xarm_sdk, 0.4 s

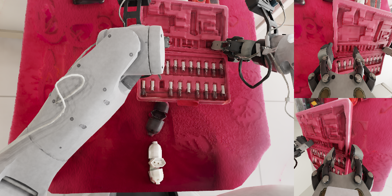R 453 -111 101, 45 41 -80, 5 -90 -43, 46. L 460 76 99, 50 -27 -82, -2 -96 29, 58. Camera 154 192 707, 25 -17 -95, -2 -99 17
right.set_servo_cartesian([453.4, -110.6, 101.3, -151.7, -25.2, -9.6])
right.set_gripper_position(326)
left.set_servo_cartesian([460.5, 75.6, 99.3, 160.3, -29.0, 8.6])
left.set_gripper_position(411)

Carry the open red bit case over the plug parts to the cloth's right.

right.set_servo_cartesian([448.7, -158.5, 105.1, -151.4, -25.2, -7.3])
right.set_gripper_position(309)
left.set_servo_cartesian([450.1, 3.8, 103.1, 158.9, -28.5, 9.0])
left.set_gripper_position(385)
